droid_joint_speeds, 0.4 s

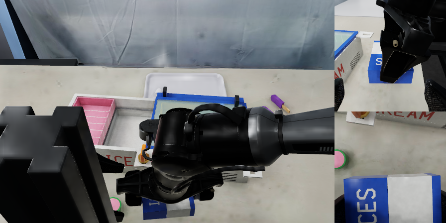R joints 73 85 -55 -18 56 75, 139 -39 136, 32 7 -95, 13 -99 -3, 88. L joints -22 80 -9 70 -65 -23, 131 49 153, 14 -95 -27, -99 -13 -4, 88. Camera -157 -48 592, 75 2 -66, 3 -100 0

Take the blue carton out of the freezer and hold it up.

[0.00, 0.00, 0.00, 0.00, 0.00, -0.01, 0.54, 0.00, 0.00, 0.00, 0.00, 0.00, 0.00, 0.12]
